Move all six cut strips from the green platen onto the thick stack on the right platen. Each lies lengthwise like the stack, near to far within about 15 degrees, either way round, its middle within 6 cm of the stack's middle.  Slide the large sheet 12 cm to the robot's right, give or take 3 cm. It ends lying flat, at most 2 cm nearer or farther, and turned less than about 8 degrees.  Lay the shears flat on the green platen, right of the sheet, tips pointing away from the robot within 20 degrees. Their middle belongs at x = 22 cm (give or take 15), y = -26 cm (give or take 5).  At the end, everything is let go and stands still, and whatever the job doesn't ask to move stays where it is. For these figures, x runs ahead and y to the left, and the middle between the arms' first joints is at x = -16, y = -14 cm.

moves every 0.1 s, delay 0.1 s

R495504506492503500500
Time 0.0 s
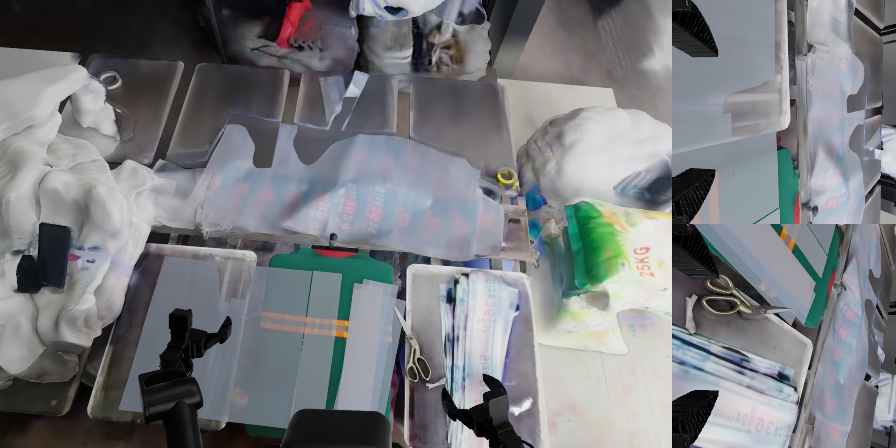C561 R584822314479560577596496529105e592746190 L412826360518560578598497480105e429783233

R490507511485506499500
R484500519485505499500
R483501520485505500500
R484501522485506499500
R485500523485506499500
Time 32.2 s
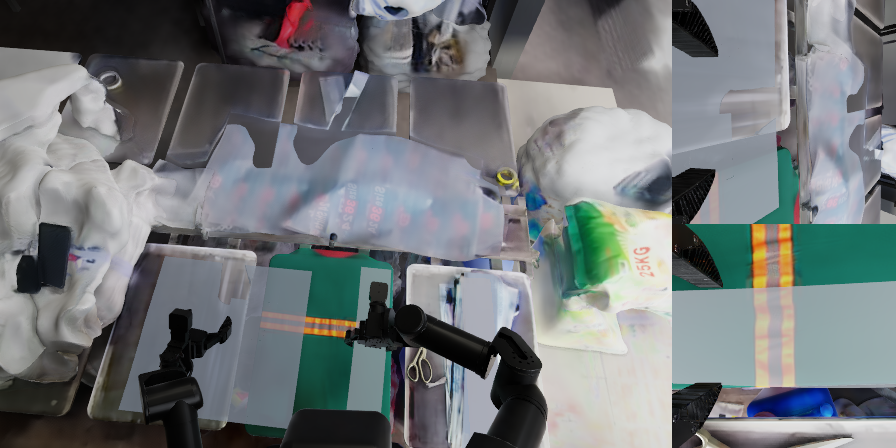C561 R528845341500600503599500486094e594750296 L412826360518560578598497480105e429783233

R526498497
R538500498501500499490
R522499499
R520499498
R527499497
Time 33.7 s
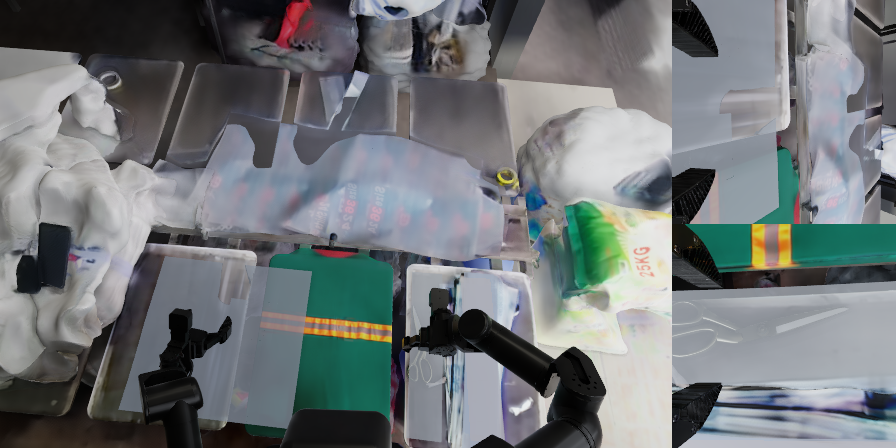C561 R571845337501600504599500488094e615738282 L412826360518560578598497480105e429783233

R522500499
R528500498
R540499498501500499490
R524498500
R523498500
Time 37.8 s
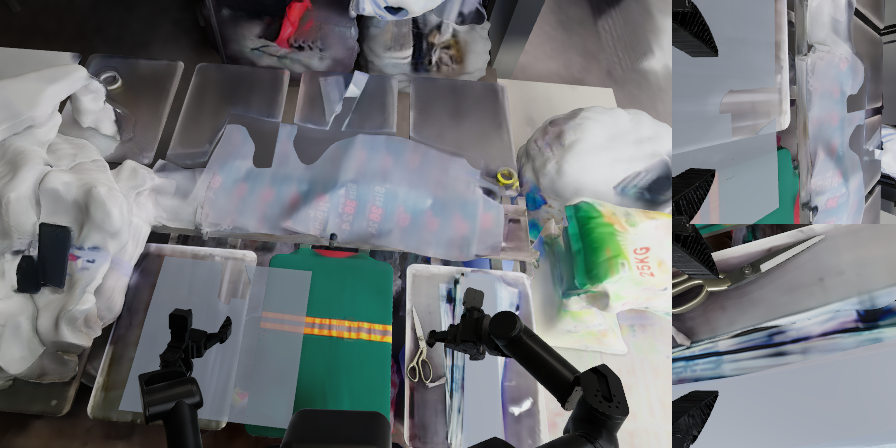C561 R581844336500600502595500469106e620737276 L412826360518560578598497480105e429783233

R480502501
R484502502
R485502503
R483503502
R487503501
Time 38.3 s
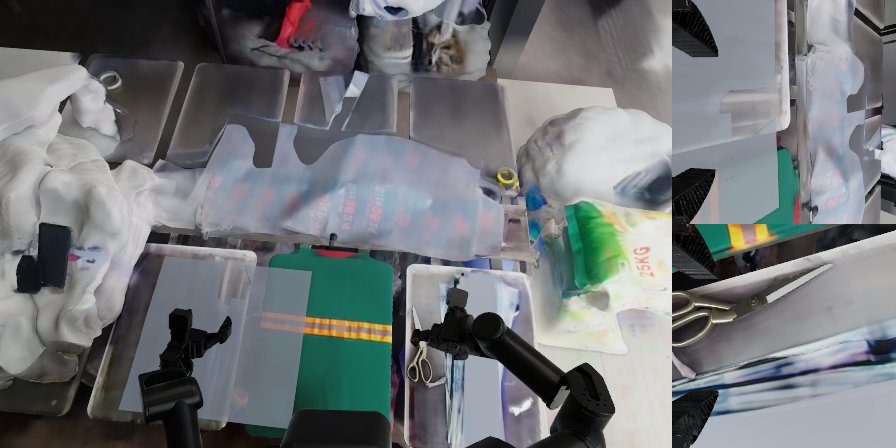C561 R572845337499600502595501467106e616742277 L412826360518560578598497480105e429783233

R490502500
R491502500
R492502500
R492502500
R493502500
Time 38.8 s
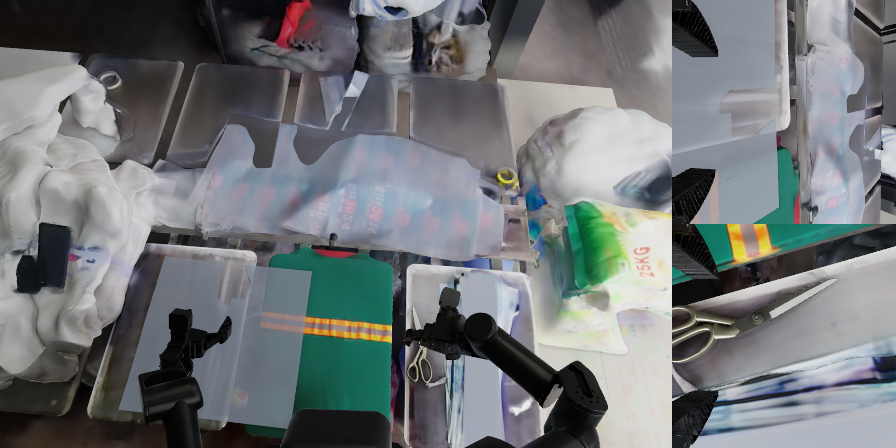C561 R568846337499600502594501467106e615744278 L412826360518560578598497480105e429783233

R494502500
R497501500
hold
hold
hold
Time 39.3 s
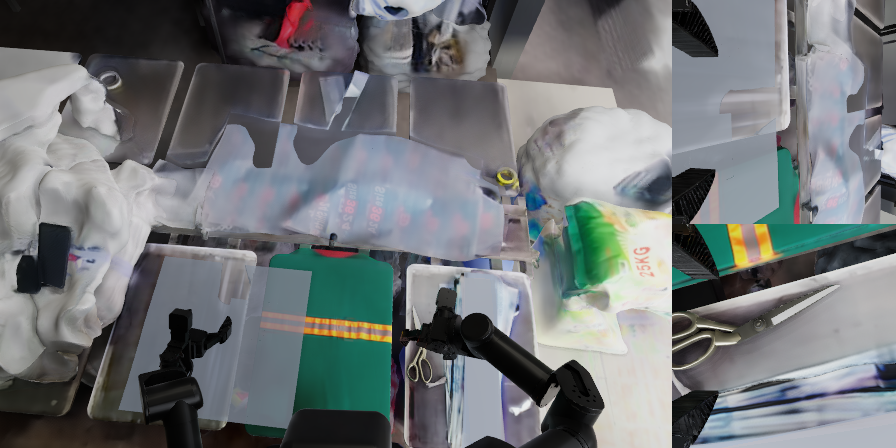C561 R566846338499600502595501468106e614745279 L412826360518560578598497480105e429783233

R500508499500502500460
R499514498500503500460
R499514497499502500460
R500511498500501500474
R500509500500501500489
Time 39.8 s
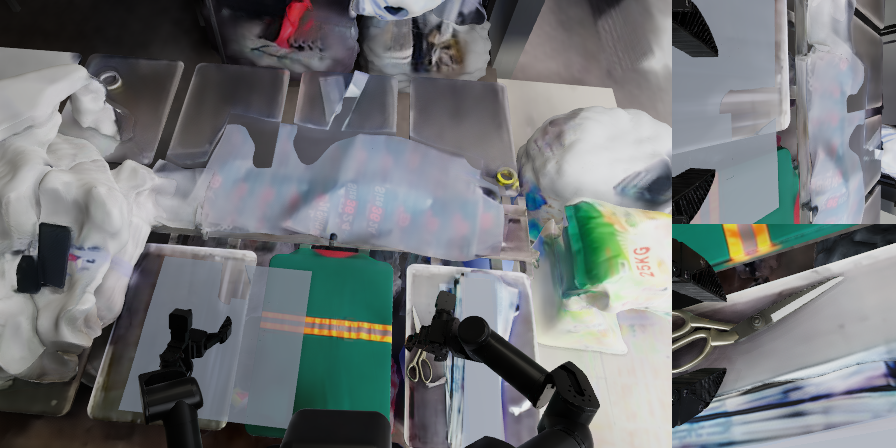C561 R566851337500600502594501465062e612747279 L412826360518560578598497480105e429783233

R500509499
R499508500
R500505500
R500505500
R500506500
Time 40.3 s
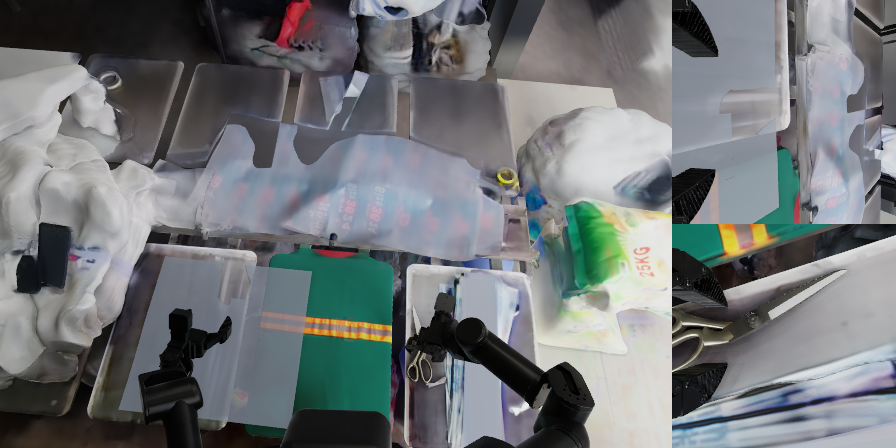C561 R567854337500600502593501464058e611748279 L412826360518560578598497480105e429783233

R500507500
R499504500
hold
hold
hold
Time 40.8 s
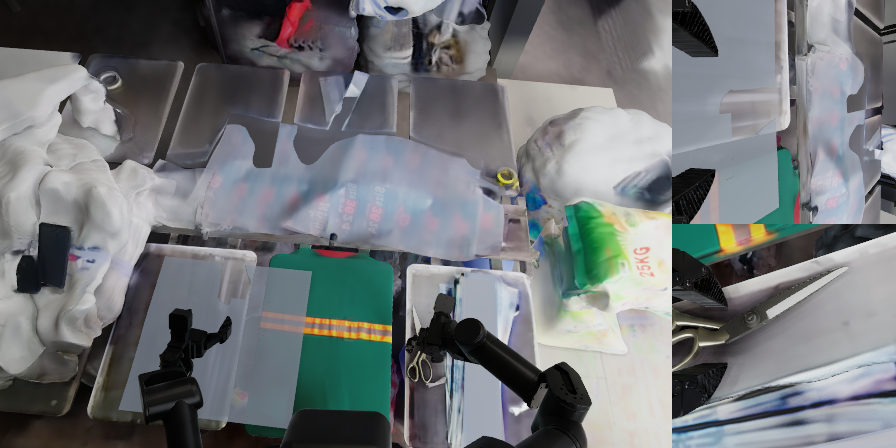C561 R566856337500600501593501464058e611749280 L412826360518560578598497480105e429783233

R500500500500500501460
R500500500500500501460
R501500500500500500466
R499501499500500500483
R499501499500500500483
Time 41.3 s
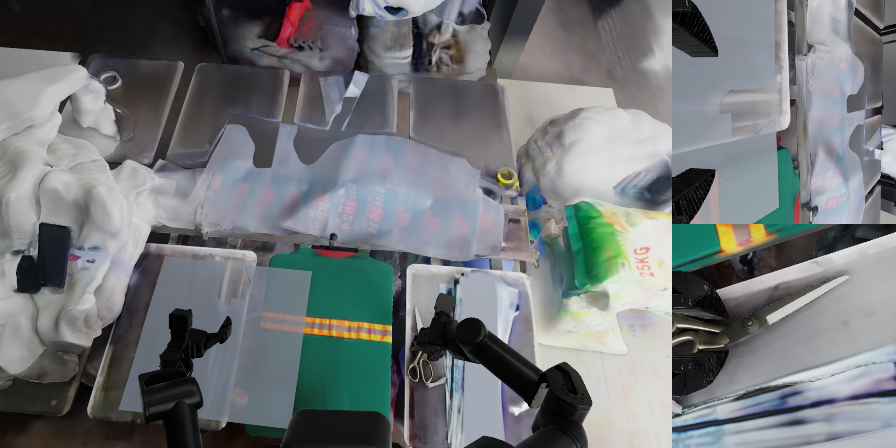C561 R567856337499600501593501464032e611748279 L412826360518560578598497480105e429783233

R499501499500500500483
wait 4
R499495499
R498489499
R496479499
R495472501
R481478500502499501490
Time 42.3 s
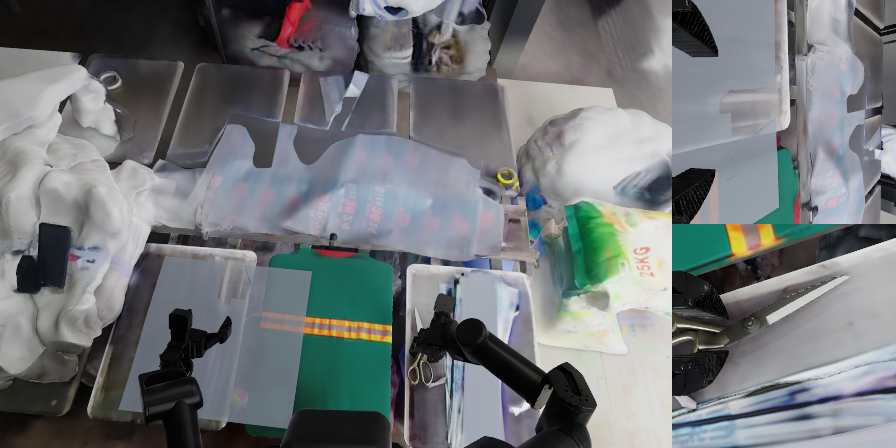C561 R565850335500600500593500464032e612748279 L412826360518560578598497480105e429783233

R469488498502498501490
R464494494501497501490
R465498492500497501490
R465500491
R462501490500497500490
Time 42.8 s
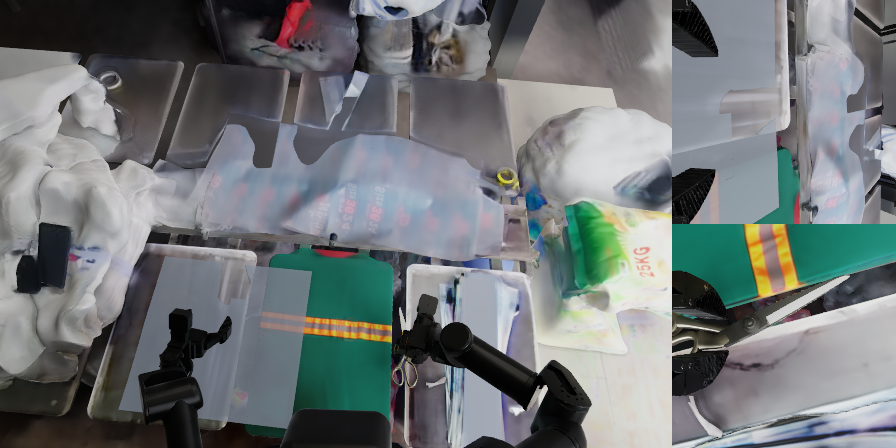C561 R550847332500600502594501467032e609750280 L412826360518560578598497480105e429783233

R475500493
R475501494
R474502495500499500490
R468502492500497501490
R478501494
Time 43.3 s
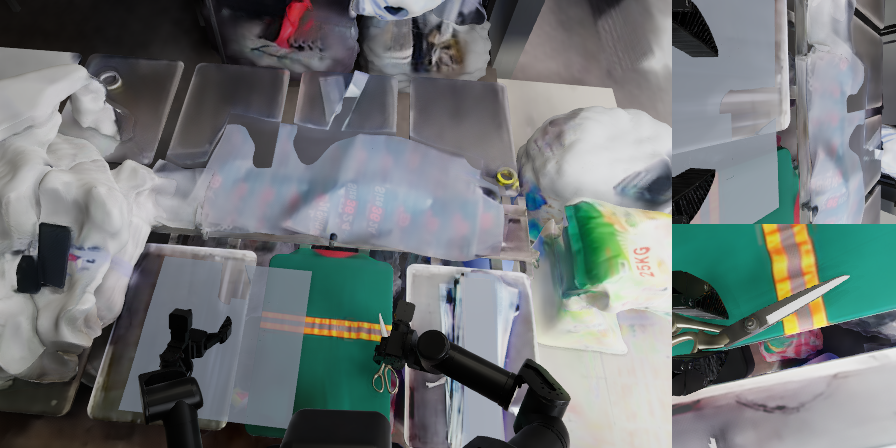C561 R536849328500600501596501470032e603756281 L412826360518560578598497480105e429783233

R487505497
R490509498
R492510498
R494508499
R496506500
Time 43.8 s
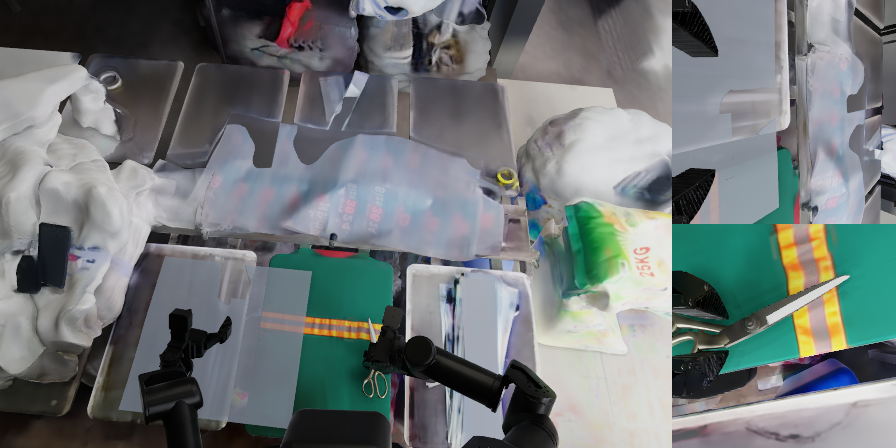C561 R531853326500600501596500471032e599759282 L412826360518560578598497480105e429783233

R497505501
R496505501
R497505501
R497506500
R498504501
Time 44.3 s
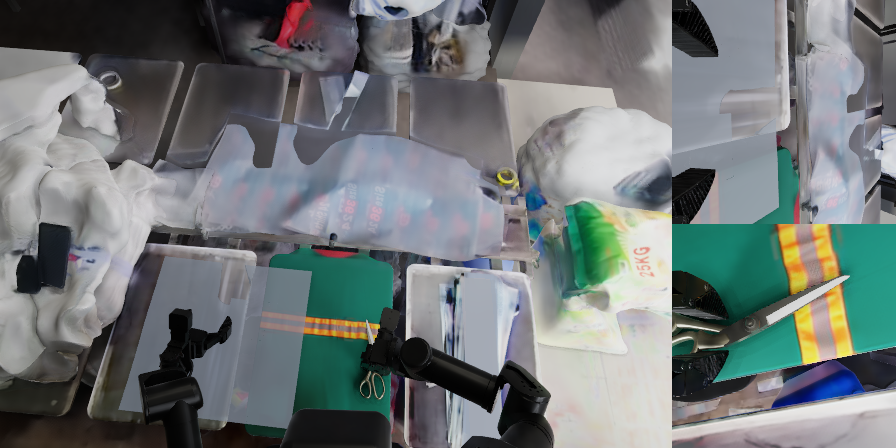C561 R530856326500600502596500471032e597760282 L412826360518560578598497480105e429783233

Re501496504
Re502496504
hold
hold
hold
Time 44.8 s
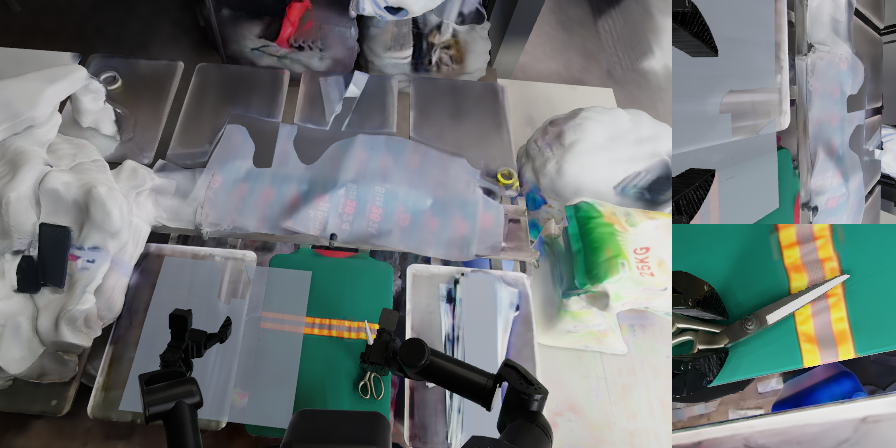C561 R529857326500600502596501471032e597760283 L412826360518560578598497480105e429783233

R500499500500500501515
R500498500500500501515
R500492500500500500512
R498487501500500500505
R494480504
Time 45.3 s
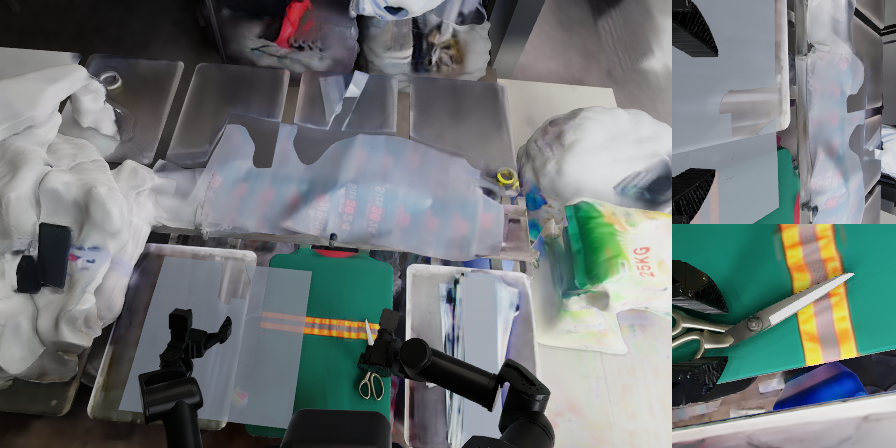C561 R529855325499600501596501471045e597760284 L412826360518560578598497480105e429783233

R491475507501499500500
R479482512503498501500
R469490515505497502500
R468495513504497501500
R470498512504497501500e480501516
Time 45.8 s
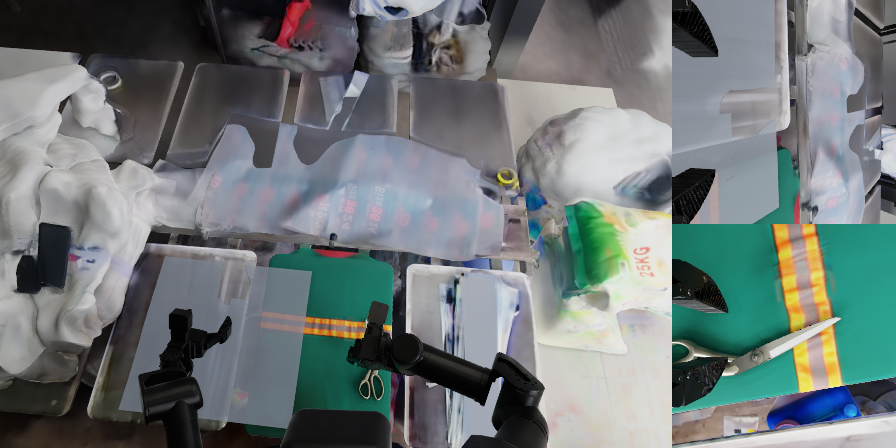C561 R518848330498600506597504475046e592760287 L412826360518560578598497480105e429783233

R468499514504497501500e478501516
R468498514504496500500
R467498514504496501500
R467498514505496501500
R467498514505497501500
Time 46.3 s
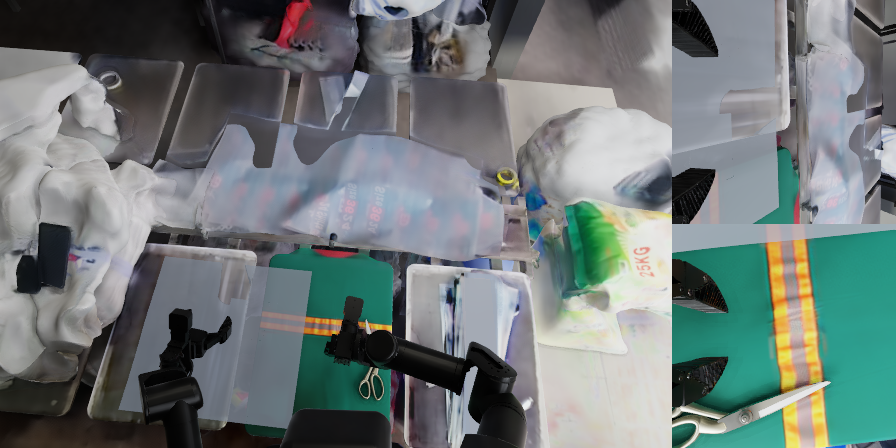C561 R502847336496599513598507481046e580761293 L412826360518560578598497480105e429783233

R466498513504497501500
R466498514504497501500
R467498514504496501500
R467500514504496501500
R470501514504497500500
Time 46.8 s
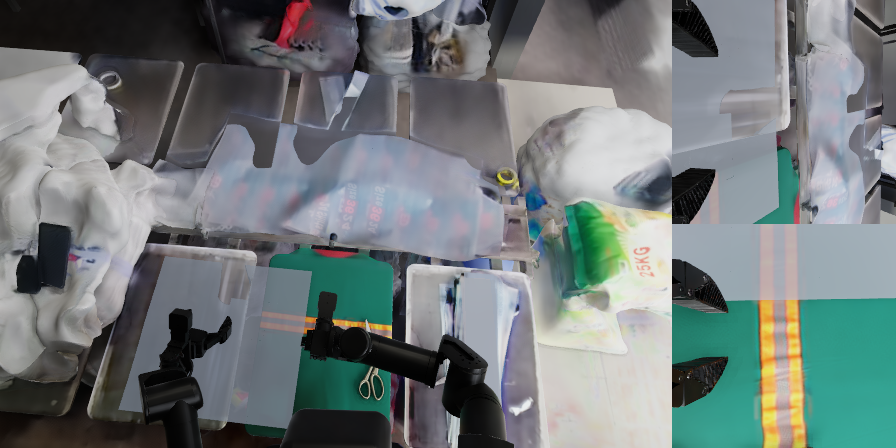C561 R484847343492598520599510488046e567762297 L412826360518560578598497480105e429783233

R474501511504497500500
R483500507503498501500
R492506504
R495511504
R496512503
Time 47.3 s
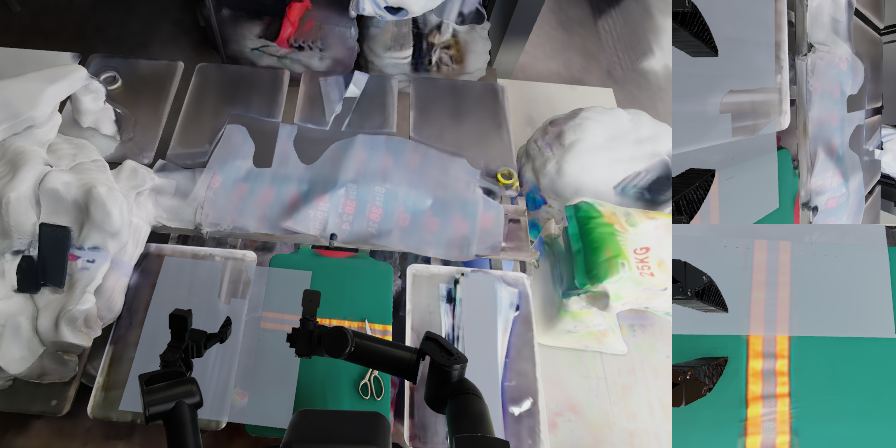C561 R476849346491597523599512491046e558761299 L412826360518560578598497480105e429783233

R496510501
R498507501
R498506500
R499507500
R499508499
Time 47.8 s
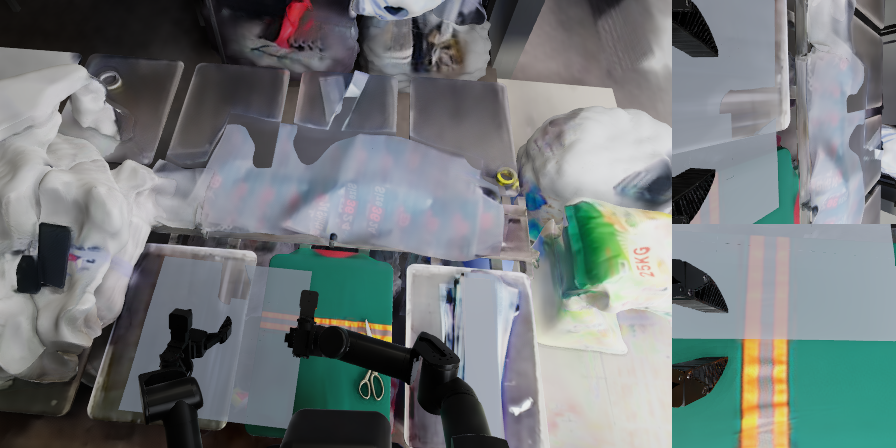C561 R475853347491597524599512491046e554762299 L412826360518560578598497480105e429783233

R499508499
R499506499e496497503
R499503499e498497503
hold
hold
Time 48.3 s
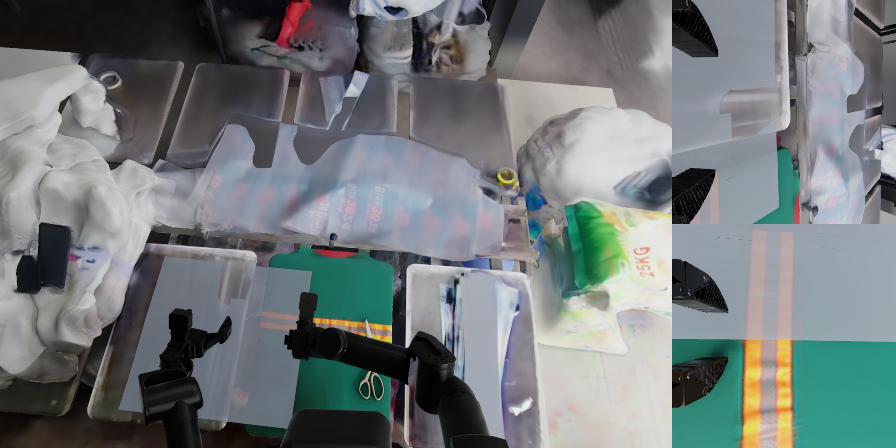C561 R474855346491597523599512491046e553761299 L412826360518560578598497480105e429783233

hold
R500500501500500499460
R500500501500500500460
R500500500500500500464
R501500500500500500484
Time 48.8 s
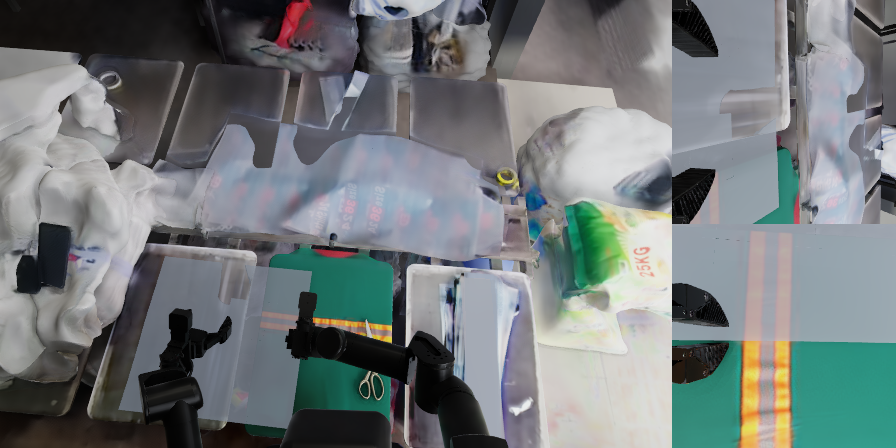C561 R474855347491597524599511491009e553761299 L412826360518560578598497480105e429783233

R500500499500500500492
R500500499500500500492
R500500500500500500492
hold
hold
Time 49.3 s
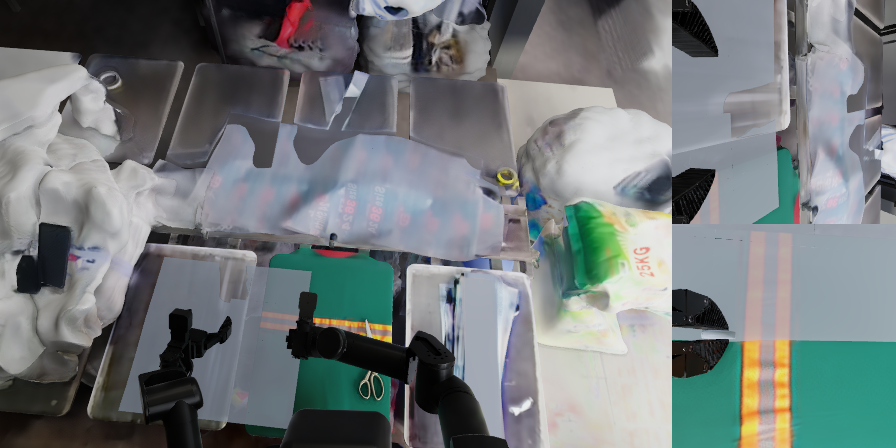C561 R474855347491597524599511491009e554761299 L412826360518560578598497480105e429783233

R507498500
R513496500
R521498501
R525498501
R531499501
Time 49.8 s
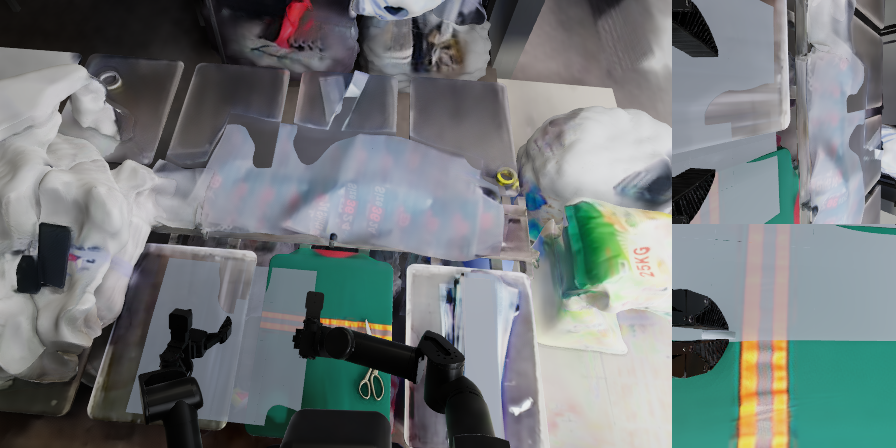C561 R482854347491597524599511491009e560761299 L412826360518560578598497480105e429783233

R532500501
R519500500
R516499500
R516498500
R521500502
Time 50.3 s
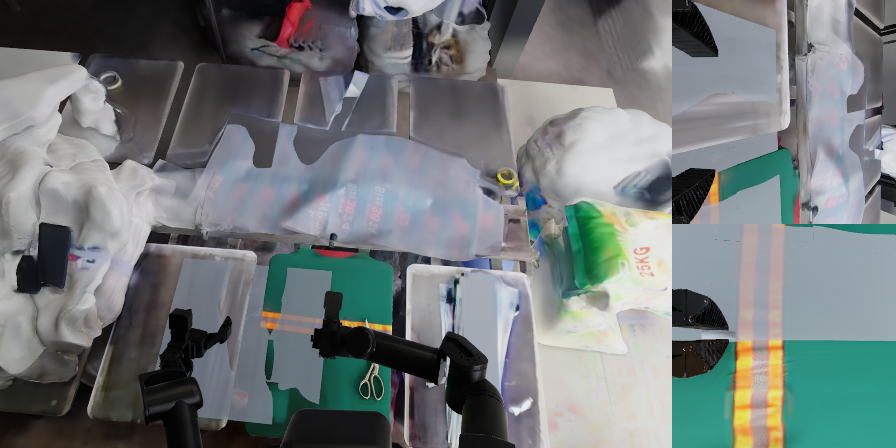C561 R495854347492597524599511491009e571760298 L412826360518560578598497480105e429783233

R511500501
R508500500
R508500500
R510500500e507503494
R507500500e505503495
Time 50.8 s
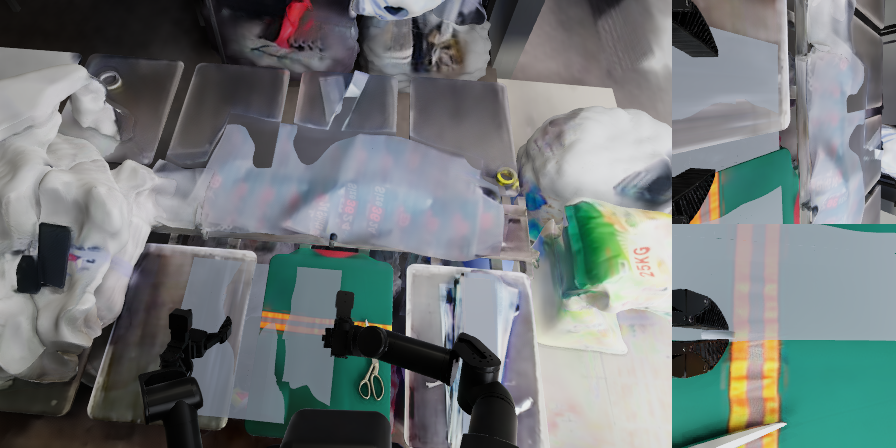C561 R501855348491597524599511492009e576760297 L412826360518560578598497480105e429783233

R506500500
R506500501
R506500501
R506500501
R504500501
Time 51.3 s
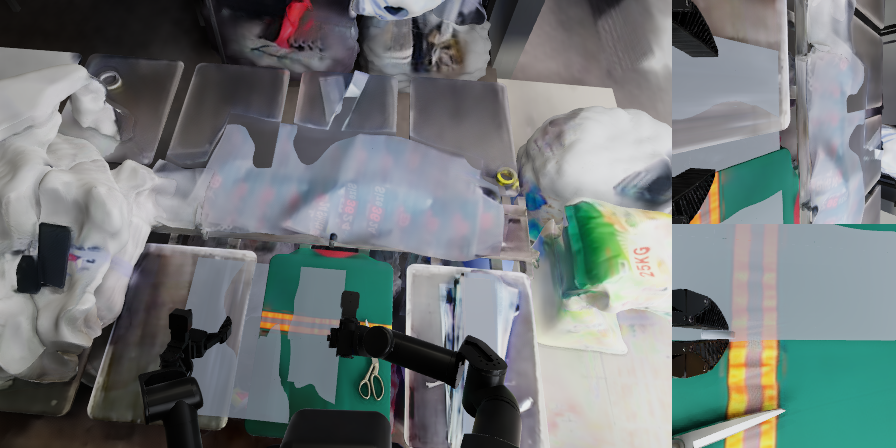C561 R504855348491597524599511491009e579760296 L412826360518560578598497480105e429783233

hold
hold
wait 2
R500499500500500500540
R500499500500500500540
R500491500500500500540
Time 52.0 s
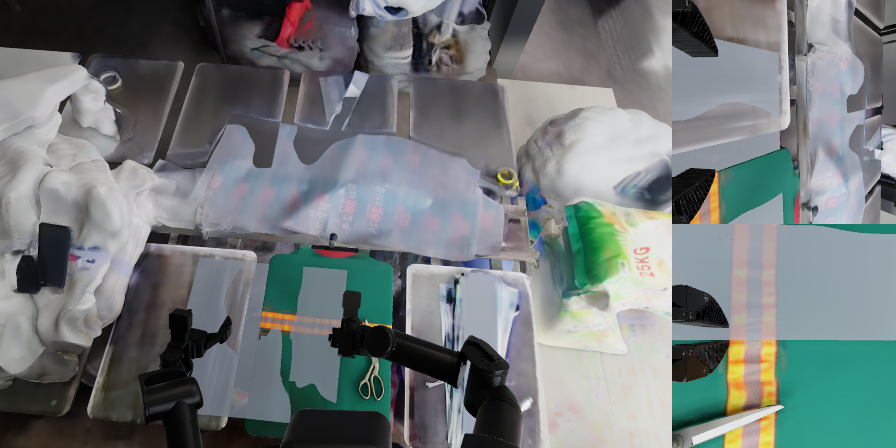C561 R504855348491597524599511491034e580759296 L412826360518560578598497480105e429783233

R500483500500500500540
R500472498500500500540
R502465496500500500540
R505458490501500501534
R508454485501500501521
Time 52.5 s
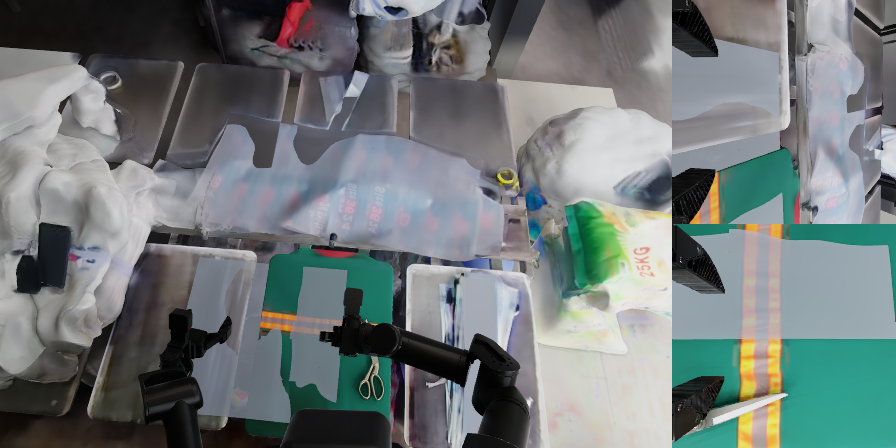C561 R506842344492597523599511491095e586757295 L412826360518560578598497480105e429783233

R508453482501499501510
R507453482
R504471490
R500489499
hold
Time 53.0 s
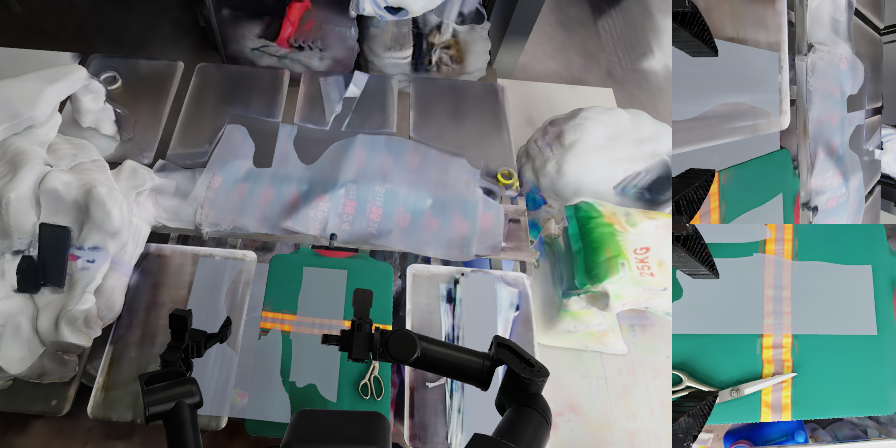C561 R509826338490597523599512492106e595753293 L412826360518560578598497480105e429783233

hold
hold
hold
hold
hold
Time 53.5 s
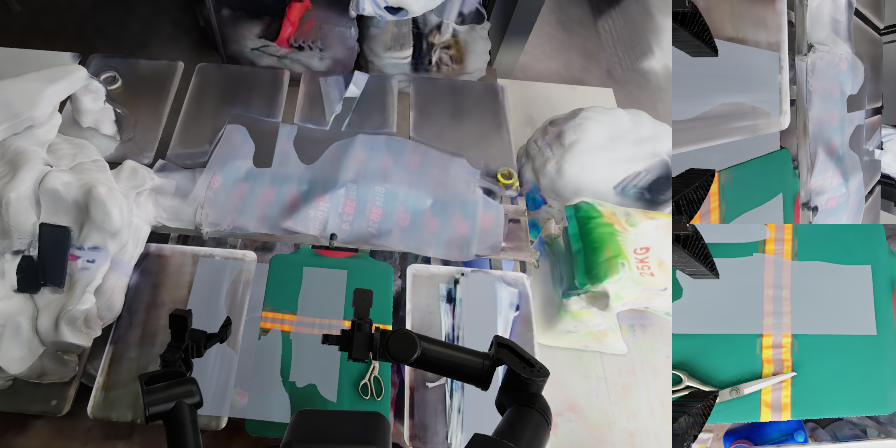C561 R510825338491597523599512492105e595752293 L412826360518560578598497480105e429783233

hold
hold
hold
hold
hold
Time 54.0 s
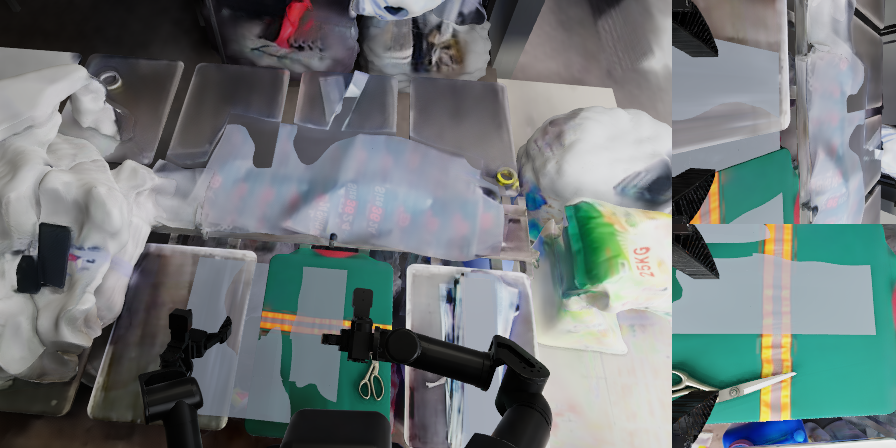C561 R510825338491597523599512492105e595752293 L412826360518560578598497480105e429783233

hold
hold
hold
hold
hold
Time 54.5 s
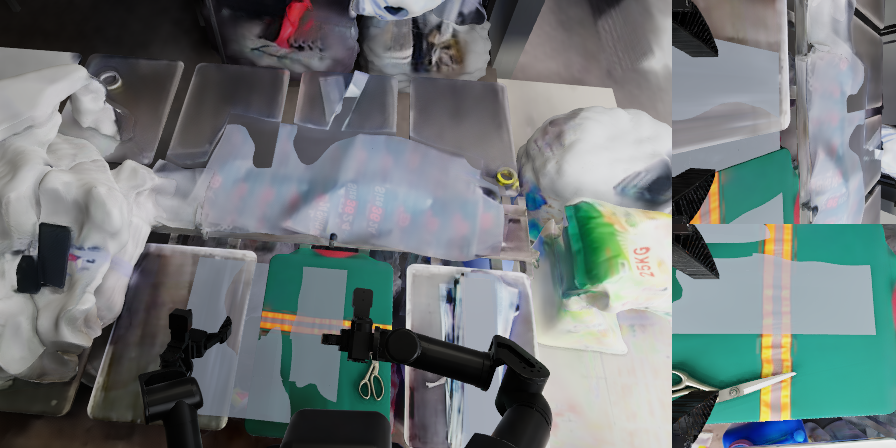C561 R510825338491597523599512492105e595752293 L412826360518560578598497480105e429783233

done
